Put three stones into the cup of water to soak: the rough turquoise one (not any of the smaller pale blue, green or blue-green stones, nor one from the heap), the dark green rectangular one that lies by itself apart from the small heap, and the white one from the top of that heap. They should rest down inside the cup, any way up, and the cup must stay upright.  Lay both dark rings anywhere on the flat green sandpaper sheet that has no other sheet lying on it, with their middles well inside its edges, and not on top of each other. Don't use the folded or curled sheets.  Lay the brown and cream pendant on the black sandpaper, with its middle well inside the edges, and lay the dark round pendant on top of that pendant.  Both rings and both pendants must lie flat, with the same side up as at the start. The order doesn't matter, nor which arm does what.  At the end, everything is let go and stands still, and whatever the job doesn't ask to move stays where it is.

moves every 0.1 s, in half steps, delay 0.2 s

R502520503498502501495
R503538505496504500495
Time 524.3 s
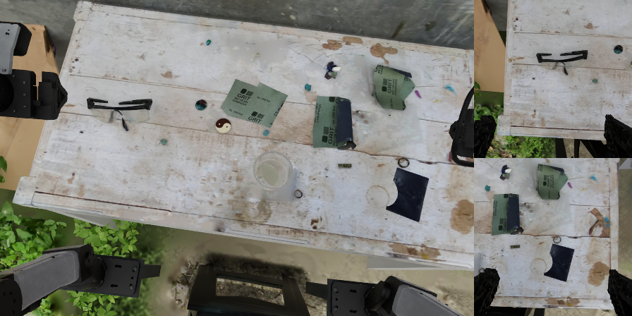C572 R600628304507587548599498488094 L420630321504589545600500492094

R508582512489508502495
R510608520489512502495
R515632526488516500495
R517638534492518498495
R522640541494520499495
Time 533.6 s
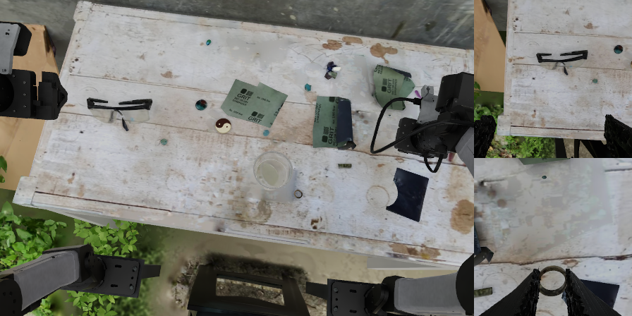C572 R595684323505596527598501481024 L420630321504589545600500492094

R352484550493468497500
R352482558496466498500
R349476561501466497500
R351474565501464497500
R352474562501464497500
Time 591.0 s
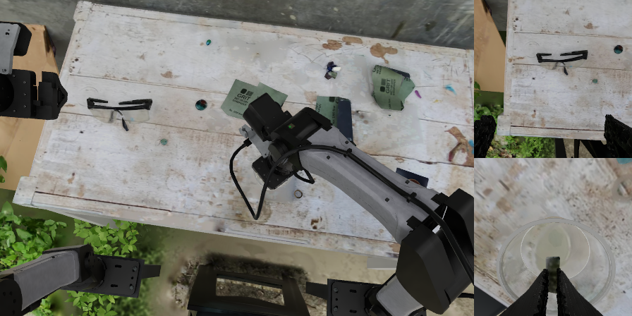C572 R524690304496600503578501563010 L420630321504589545600500492094

R497514525511504502500
R498510523510504501500
R500508522510504501500
R496502517506502501500
R493496512505500504500
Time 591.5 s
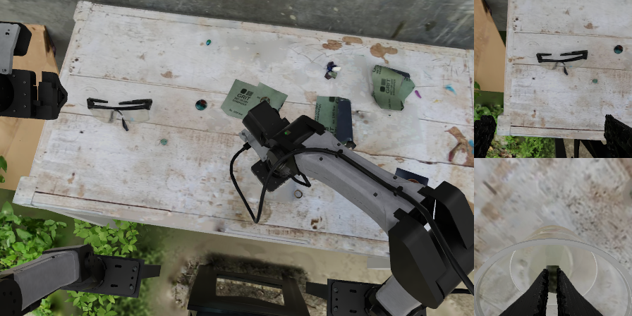C572 R524696304496600505578500563010 L420630321504589545600500492094

R493492512504500502514
R493490512504500502508
R495490510
R495490510
R493490512
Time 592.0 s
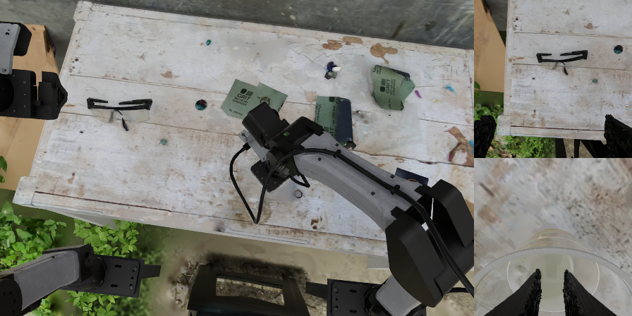C572 R524697305495600505578500563019 L420630321504589545600500492094

R493490512
R493490512
R494490513
R494490513
R493490512
R493490512
R493490512
R493490512
R493490512
R493490512
R495490510
R497492509
R499496506
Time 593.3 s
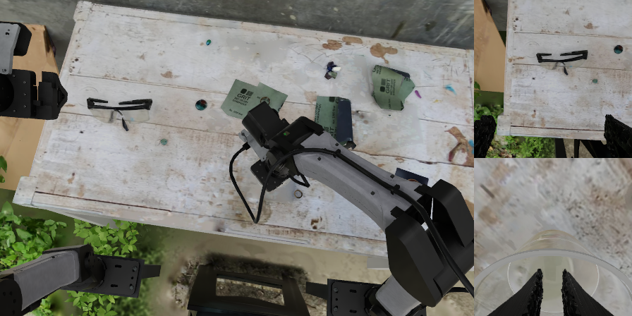C572 R523697305495600506578500563018 L420630321504589545600500492094

R500496504
R500496504
R499496503
R499498503
R499498503
hold
R499498503
R501498502
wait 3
R501478502
R501458502
R503412505503504501500
R511376498500506500500
R544374528507532503511
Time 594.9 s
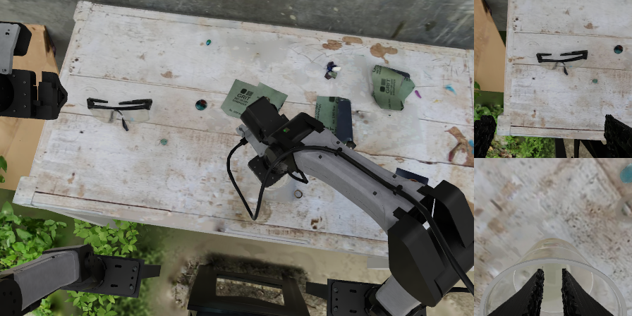C572 R521693308493599508578500563018 L420630321504589545600500492094

R578386559512556507511
R608422587517580508507
R619452607520590506500
R610470612527594504500
R601476623534594502500
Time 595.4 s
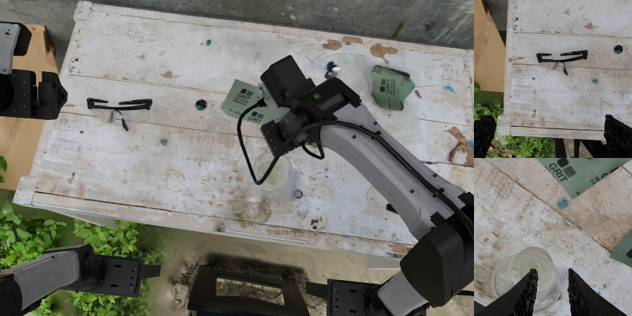C572 R529676320491598518591501541029 L420630321504589545600500492094

R598482637539596498500
R599492646540598496500
R604496647540600491500
R608492645539602487500
R611492643539602482500
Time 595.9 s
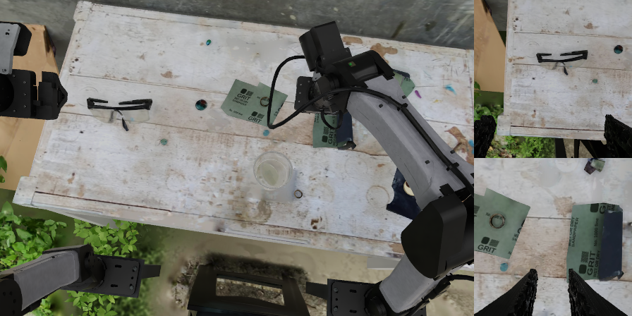C572 R547674343506593535599499485029 L420630321504589545600500492094

R617498637535604477500
R610532605527594475500
R603564574520584475500
R579588527503558479500
R555588508496536483500
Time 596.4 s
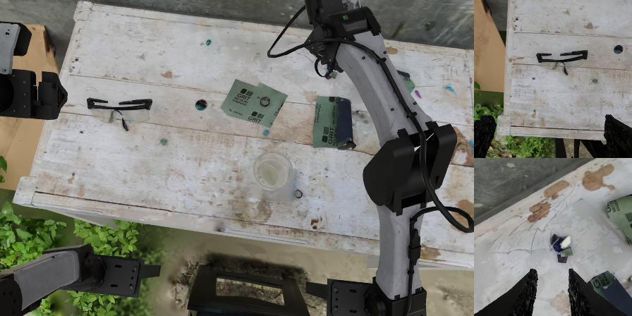C572 R561676375535582546575505434029 L420630321504589545600500492094

R541564493494520487500
R533540496498514489500
R531522497501510490500
R530520495499508491500
R529518493499508491500
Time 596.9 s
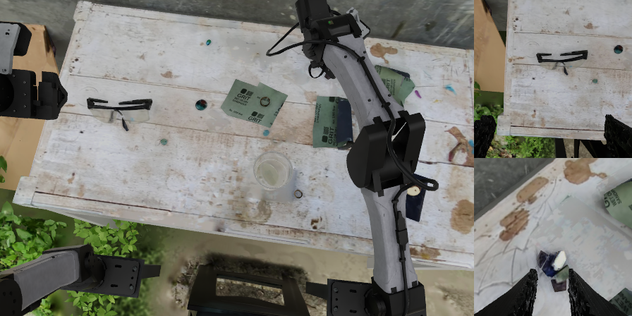C572 R566689378546580538563501422029 L420630321504589545600500492094

R528510496499508491500
R527506497501508490500
R527506497501508490500
R527506497499508491500
R527506497500506493500
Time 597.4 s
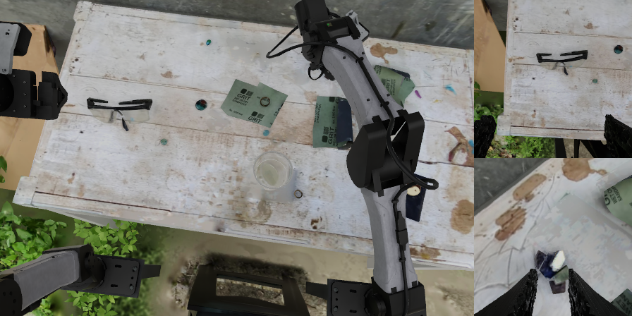C572 R566691378546580538563500422029 L420630321504589545600500492094

R527506497500506493500
R527506497499506491500
R526506495499506491500
R526506495499506491500
R526506495499506491500
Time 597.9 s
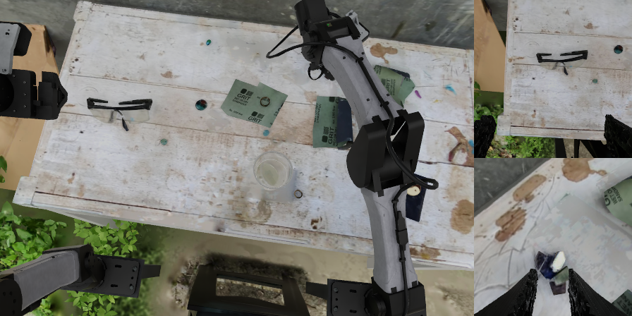C572 R566691378547580538562501422029 L420630321504589545600500492094

R526506495499506491500
R541516497500510488500
R551526498499512484500
R546534501499510487500
R535540506499508491500
R519542504498504494500
R510540501
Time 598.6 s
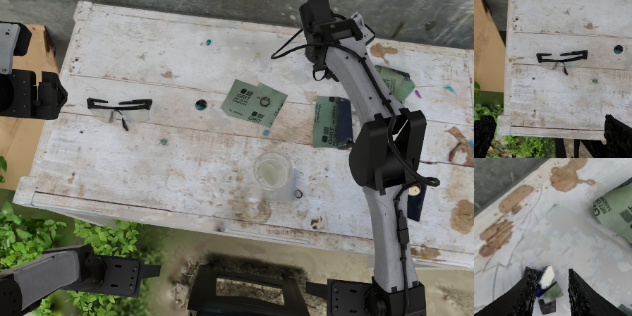C572 R571692378552577536559498420029 L420630321504589545600500492094

R509532499
R507524500
R507522500
R508522497
R496522498498498501500
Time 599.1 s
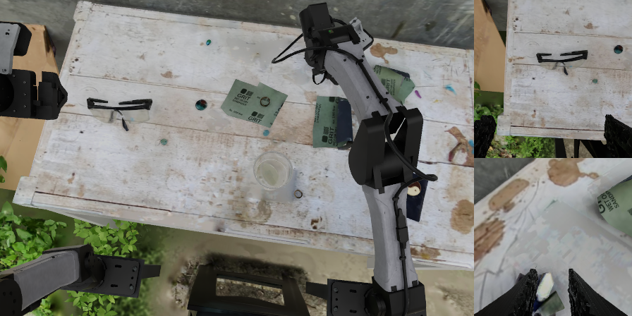C572 R572697379553577536559498419029 L420630321504589545600500492094

R484518498498496504500
R486512500499496506500
R486508500499496506500
R490508499498496504500
R489508498498496504500
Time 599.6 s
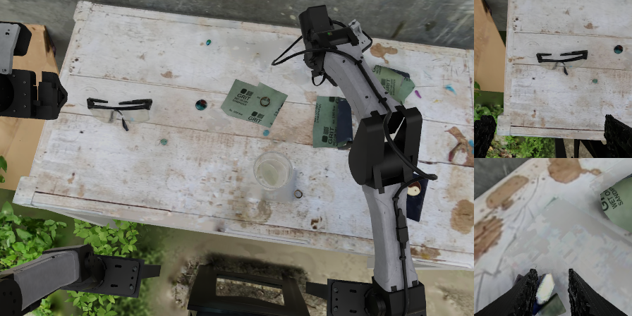C572 R572699379553577536558498419029 L420630321504589545600500492094

R491508497496498505500
R491508497496498505500
R491508497496496505500
R491508497496496505500
R491508497496496505500
R491508497
R491508497
R491508497
R491508497
R493506497
R494504499
R496502498
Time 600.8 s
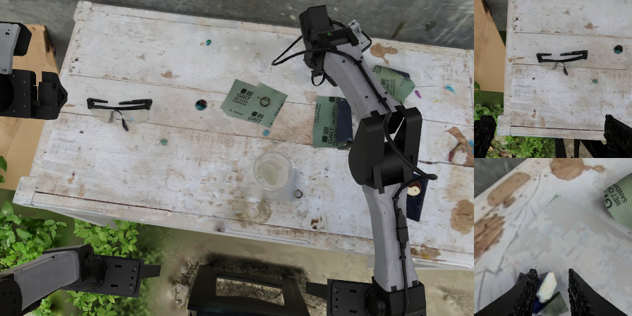C572 R572700379552578536559499419029 L420630321504589545600500492094

R496502498
R496502498
R496502498
R496504498
R496502498
R496502498
R496502498
R496502498
R496502498
R496502498498498501495
R496502498498500501495
R498502497498500501495
R498502497497500499495
R498502497497500499495
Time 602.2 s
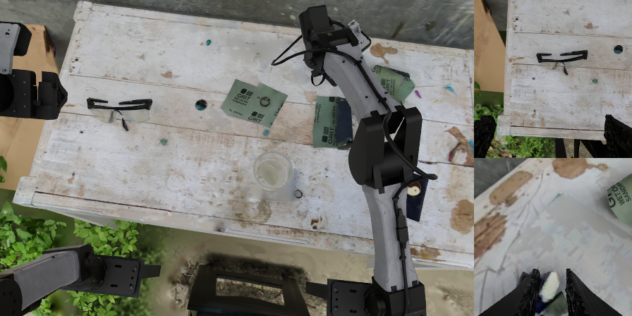C572 R571700379551578537559499420024 L420630321504589545600500492094

R500502496497500499495
R498502497497500499495
R500502496497500499495
R500500496497500499495
R500502496497500499495
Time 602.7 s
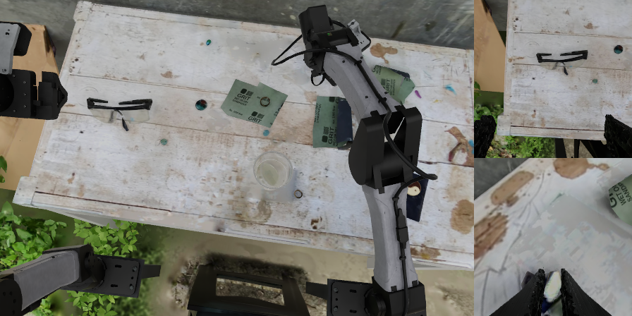C572 R571700380551578537559500420016 L420630321504589545600500492094

R500502496497500499495
R500502496497500499495
R500502496497500499495
R500502496497500499508
R500502496
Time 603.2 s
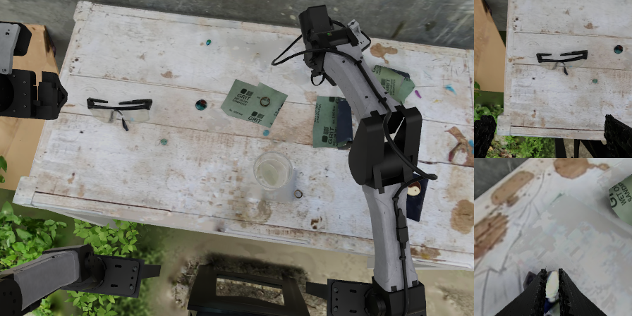C572 R571700380551578537559500420013 L420630321504589545600500492094

R500502496
R500500496
R500502496
R500500496
R500500496
R500500496
R500500496
R500500496
hold
R500500496
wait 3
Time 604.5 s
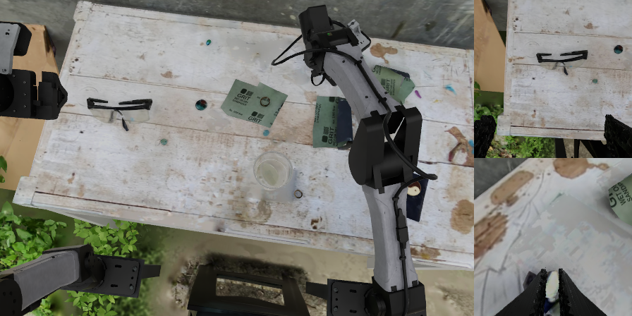C572 R571700379551578537559500420013 L420630321504589545600500492094

R500484500
R498466501
R494420499503496501500
R493382497506492501500
R476360466499476506500
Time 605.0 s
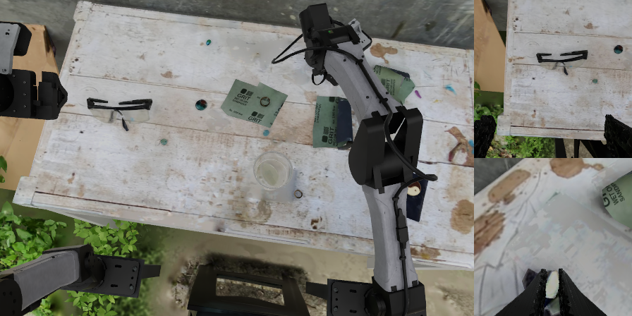C572 R571697378550579535560498420013 L420630321504589545600500492094

R458334442497460509500
R432338408494438516500
R414358392492422522500
R403408382488410522500
R395448392489406524500
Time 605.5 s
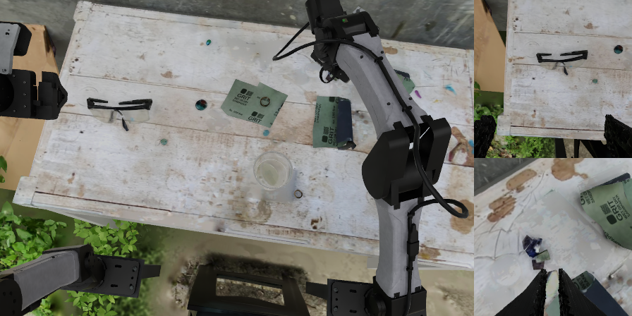C572 R566679366540585535574492433013 L420630321504589545600500492094

R391472394485404521500
R390474395484402520500
R390466392485402517500
R395464382485402514500
R399466370482402509500
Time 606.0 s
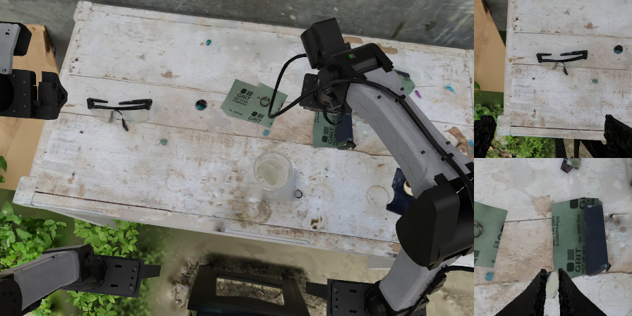C572 R548674339511595529599494485013 L420630321504589545600500492094

R406474361479402504500
R413484365478408500500
R423496369478414495500
R450520411486440497500
R471540452494464502500
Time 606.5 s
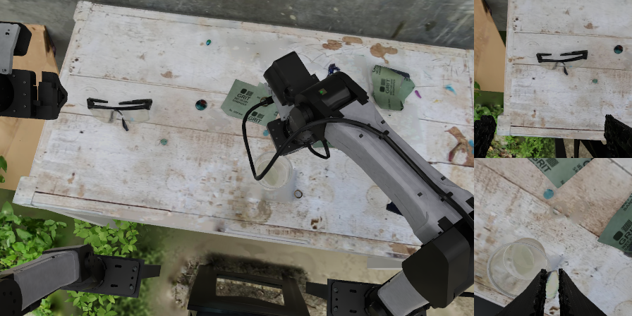C572 R528673315496599514590497544013 L420630321504589545600500492094

R490542485498484504500
R489532509505494508500
R482514521510496512500
R484510520509498511500
R486504516508498509500
